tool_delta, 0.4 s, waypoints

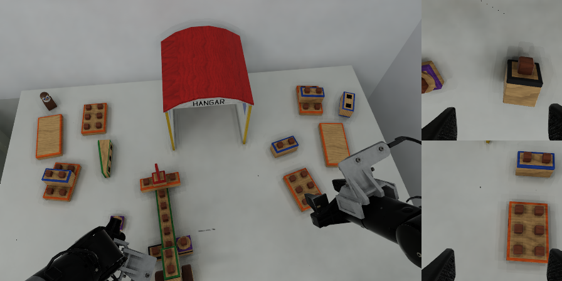R 215 586 229, -29 78 56, 90 2 44, 62. L -215 681 131, -27 95 18, -27 10 -96, 60. Camera 772, 0 86 51, 100 0 0

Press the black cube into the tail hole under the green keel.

R503502498498501498501 L496517515493496513502
